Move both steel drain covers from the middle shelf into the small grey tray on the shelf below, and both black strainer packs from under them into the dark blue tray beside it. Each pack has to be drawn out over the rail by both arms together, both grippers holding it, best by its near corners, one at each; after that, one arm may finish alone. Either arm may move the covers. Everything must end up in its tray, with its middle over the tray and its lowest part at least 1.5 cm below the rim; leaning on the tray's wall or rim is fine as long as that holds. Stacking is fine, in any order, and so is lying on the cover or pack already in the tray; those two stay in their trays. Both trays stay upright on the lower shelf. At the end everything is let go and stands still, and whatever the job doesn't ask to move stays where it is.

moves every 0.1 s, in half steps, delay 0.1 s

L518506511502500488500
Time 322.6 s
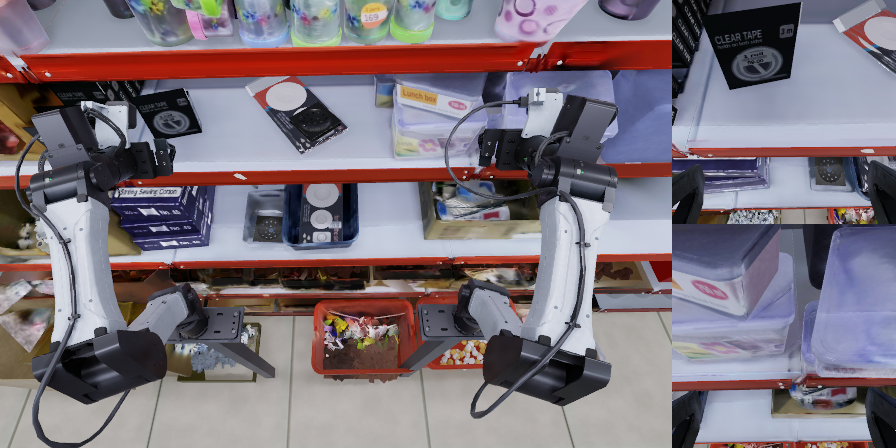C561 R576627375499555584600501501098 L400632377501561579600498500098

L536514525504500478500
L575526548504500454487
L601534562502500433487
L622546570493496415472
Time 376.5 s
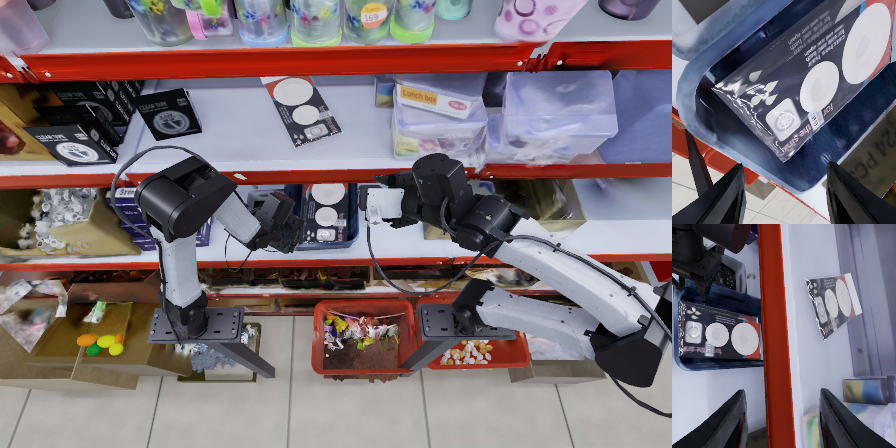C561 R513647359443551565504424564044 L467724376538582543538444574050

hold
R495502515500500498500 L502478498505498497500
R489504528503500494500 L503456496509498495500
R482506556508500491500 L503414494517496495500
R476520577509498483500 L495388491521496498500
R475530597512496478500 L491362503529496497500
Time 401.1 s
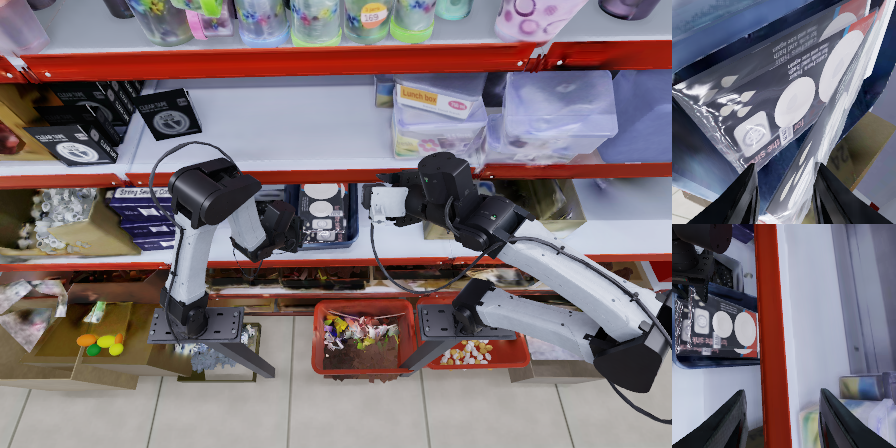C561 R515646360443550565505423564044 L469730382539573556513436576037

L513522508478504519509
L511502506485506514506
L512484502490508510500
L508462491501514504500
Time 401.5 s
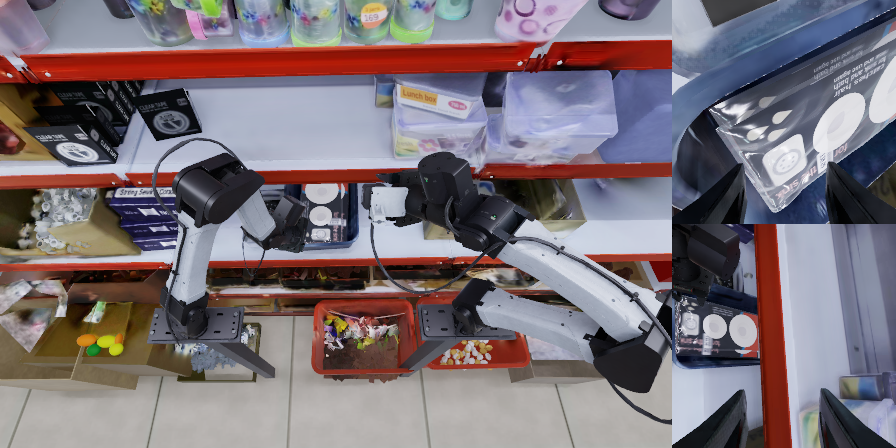C561 R515646360443550565505423564044 L468736381529585544520450584049

L505446481508518501500
L499434469514522498500
L495434460519526497500
L489428445522522500500
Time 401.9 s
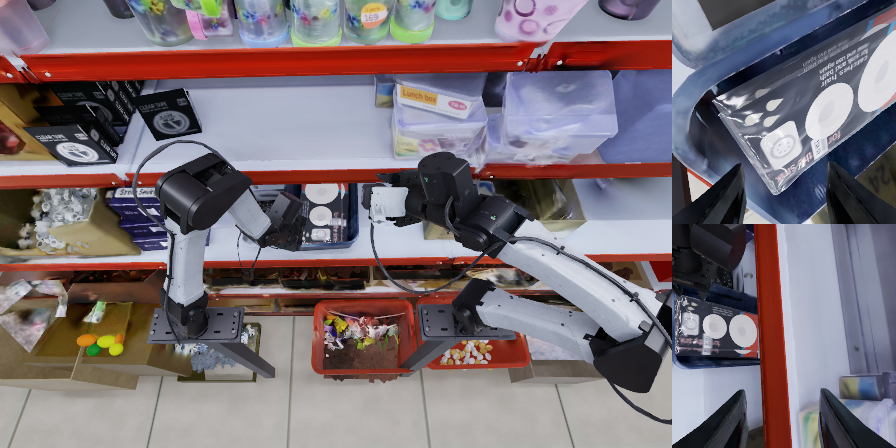C561 R515646360443550565505423564044 L467729379530584545525448581050

L483424436524518502500
L479426437518510501500
L475432447514506502500
L479450460508502501500
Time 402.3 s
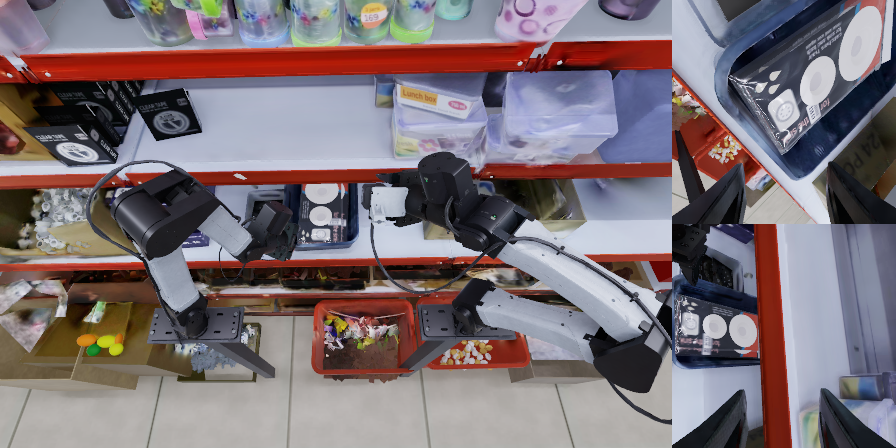C561 R515646360443550565505423564044 L463717369534580550531441574050

L485464471506502501500
L491482482
L494494487
L498498489
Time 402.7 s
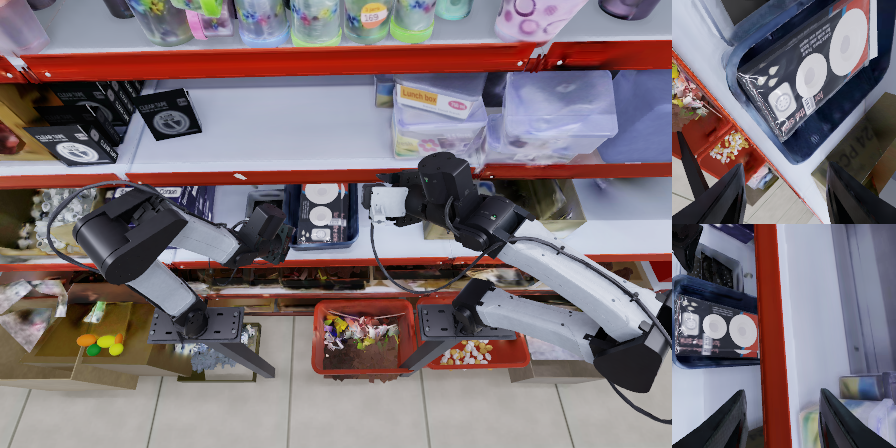C561 R515646360443550565505423564044 L461712366534579551532439572050

L496498489
L498498489
L497498491
L499498494
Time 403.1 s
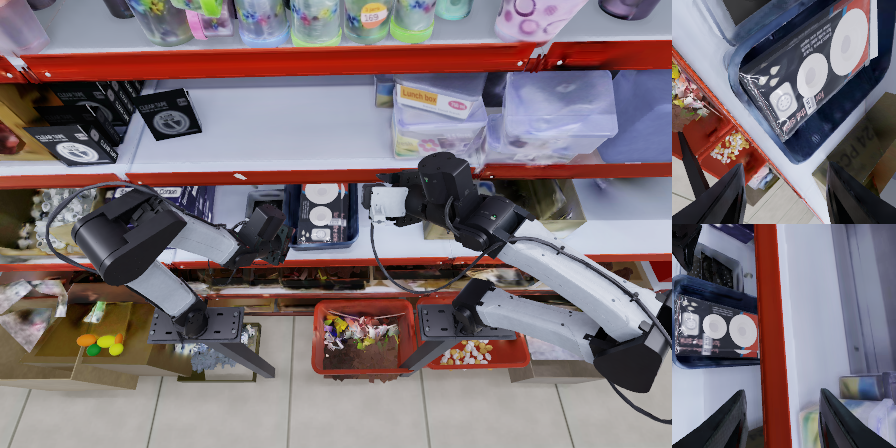C561 R515646360443550565505423564044 L461712365534579551532439572050

L499500496
hold
hold
hold
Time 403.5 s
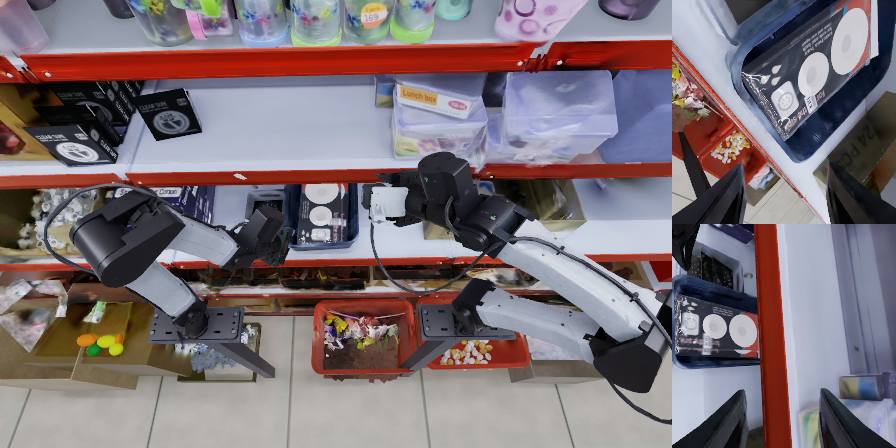C561 R515646360443550565505423564044 L461712364534579552533439572050

hold
hold
hold
hold
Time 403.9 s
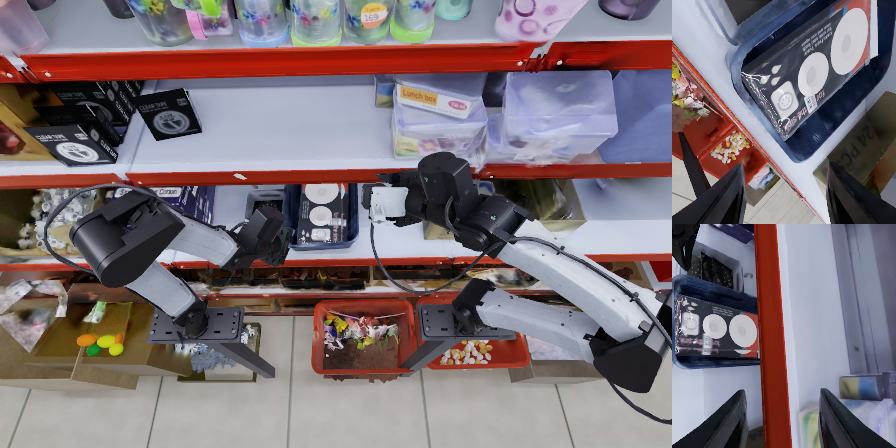C561 R515646360443550565505423564044 L461712364534579552533439572050

hold
hold
hold
hold
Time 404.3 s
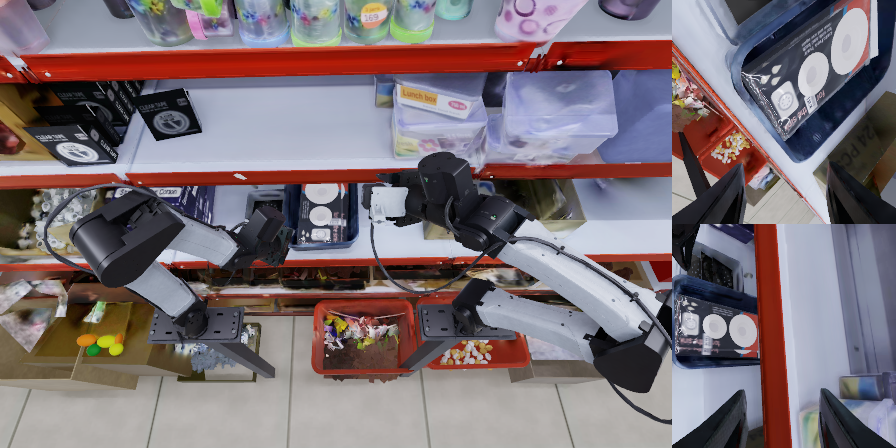C561 R515646360443550565505423564044 L461712364534579552533439572050

hold
hold
hold
hold
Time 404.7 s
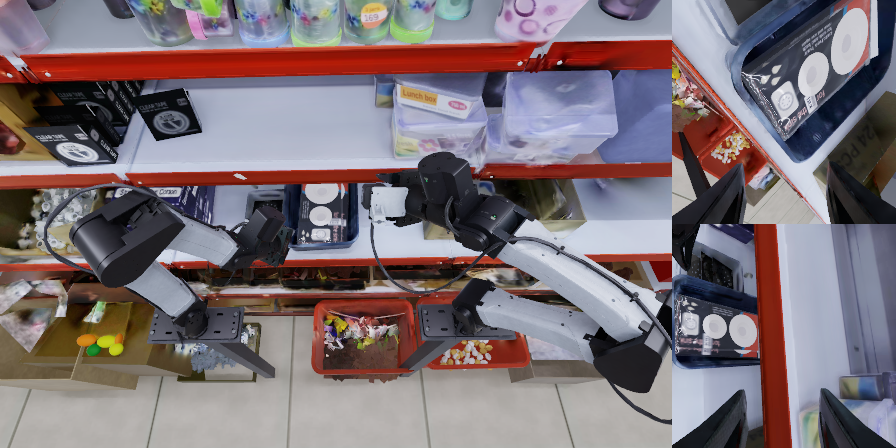C561 R515646360443550565505423564044 L461712364534579552533439572050

done
